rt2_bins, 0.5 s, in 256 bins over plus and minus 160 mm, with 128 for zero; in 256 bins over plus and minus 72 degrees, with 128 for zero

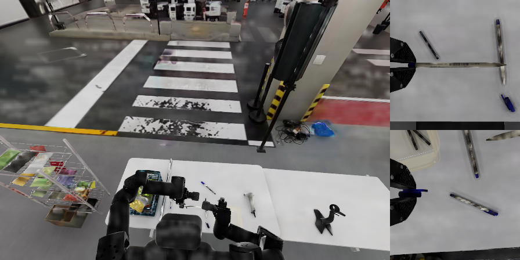R 420 -238 138, 59 -12 -80, 78 -17 60, 12. L 389 51 114, -1 -3 -100, -100 4 0, 6. Camera -56 -59 1377, 70 3 -72, 5 -100 1

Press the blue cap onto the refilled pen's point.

0 111 153 122 123 103 140 255 128 125 128 128 128 128 255
